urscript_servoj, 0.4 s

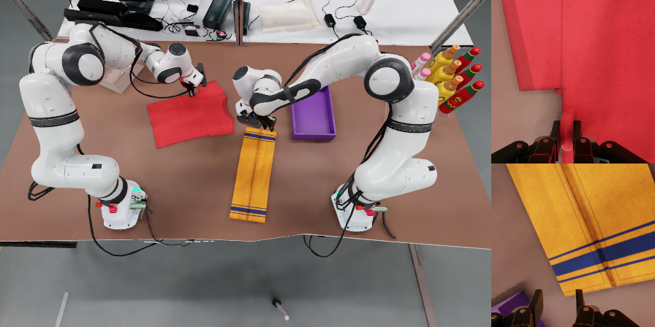R joints 5 41 52 -108 -37 104 -70, 334 -141 84, -16 -38 -91, 50 76 -40, 37. L joints -2 39 -24 -111 41 148 21, 584 274 18, 14 4 -99, -95 -27 -15, 11. Camera -245 -20 1088, 36 -1 -93, 1 -100 1
servoj([0.0924, 0.7110, 0.9148, -1.8878, -0.6435, 1.8135, -1.2249]) # right
rq_move(146) # right
servoj([-0.0283, 0.6785, -0.4223, -1.9426, 0.7101, 2.5845, 0.3604]) # left
rq_move(221) # left

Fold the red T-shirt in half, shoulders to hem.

servoj([-0.0761, 0.5925, 0.9192, -2.0041, -0.6082, 1.9399, -1.1693]) # right
rq_move(148) # right
servoj([-0.0314, 0.6973, -0.4235, -1.9256, 0.7059, 2.5806, 0.3647]) # left
rq_move(255) # left
